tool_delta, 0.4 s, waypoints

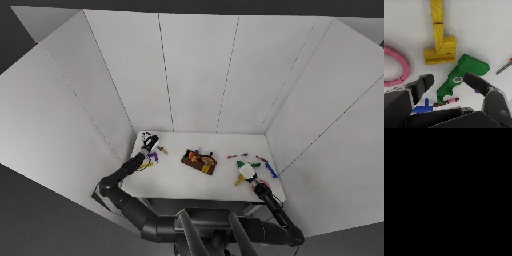R 394 1097 485, 25 91 34, -62 -12 77, 37, tips -9 120 178, -7 180 178, -9 119 109, -35 125 113, -59 129 105. L -330 931 725, -50 -38 78, 62 47 63, 10, tips 6 134 177, 7 166 176, 12 121 112, 39 124 115, 64 129 106. Camera 1200, 1 77 64, 100 -1 0

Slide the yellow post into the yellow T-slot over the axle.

R544486543512485491503t500501500i500499500m500500500r500500500 L500500500500500500505t500501500i500499500
